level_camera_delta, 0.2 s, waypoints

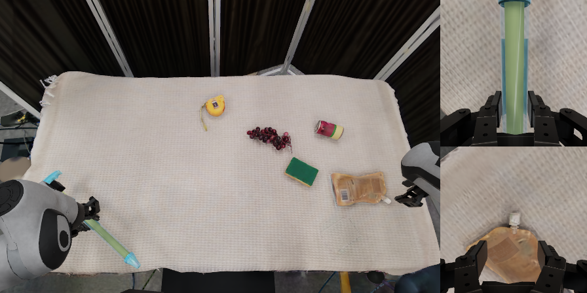R 569 753 170, 0 100 -1, -61 0 -79, 52. L -373 769 80, 0 100 -2, 60 1 80, 26. Camera 867, 1 92 39, 100 -1 0

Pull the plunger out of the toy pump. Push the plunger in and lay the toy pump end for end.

R497498499500500500501 L483501486502470500475
